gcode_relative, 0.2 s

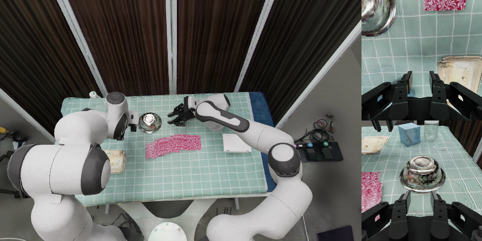R 619 36 56, -7 83 -55, 100 8 -1, 34. L 482 269 99, -1 12 -99, -100 -9 0, 29. Camera -17 -49 1189, 49 2 -87, 8 -100 2

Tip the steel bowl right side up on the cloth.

T1 G91 G1 X0.0 Y4.0 Z-4.6 A0.0 B0.0 C0.0 S34.3
T2 G91 G1 X25.4 Y-8.8 Z2.6 A1.8 B0.5 C0.0 S29.4
